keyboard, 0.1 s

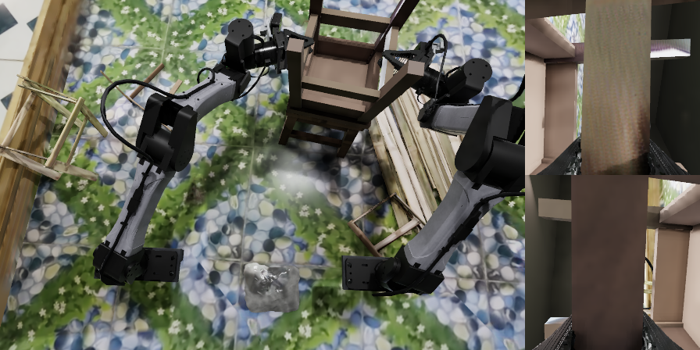R 298 591 436, -82 0 57, -2 100 -2, 30. L 106 595 480, 98 2 21, 1 -100 3, 30. Camera 1005, -2 97 22, 100 2 0

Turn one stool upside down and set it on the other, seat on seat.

R> f3 x30 L> f3 x30
